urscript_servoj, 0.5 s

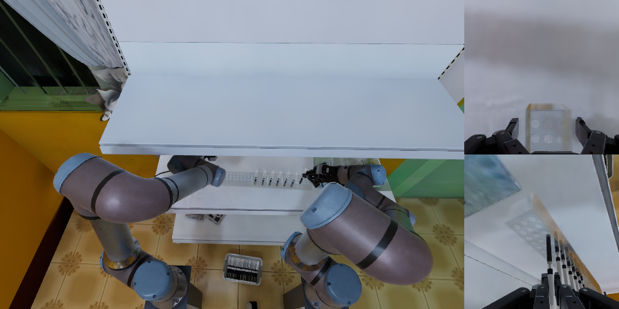R joints 48 -93 138 -124 -44 -103, 456 -277 692, 40 63 -67, -84 55 1, 10. L joints 64 -75 120 -132 -84 66, 493 240 602, -2 11 -99, 100 -3 -2, 78. Camera -109 29 1656, 57 3 -82, 2 -100 -2
servoj([0.8365, -1.6305, 2.4035, -2.1557, -0.7627, -1.7915]) # right
rq_move(225) # right
servoj([1.1183, -1.3059, 2.0941, -2.2964, -1.4717, 1.1601]) # left
rq_move(29) # left

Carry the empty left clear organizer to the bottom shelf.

servoj([0.8377, -1.5318, 2.4524, -2.3038, -0.7625, -1.7897]) # right
rq_move(190) # right
servoj([1.1213, -1.2935, 2.1023, -2.3172, -1.4716, 1.1613]) # left
rq_move(149) # left
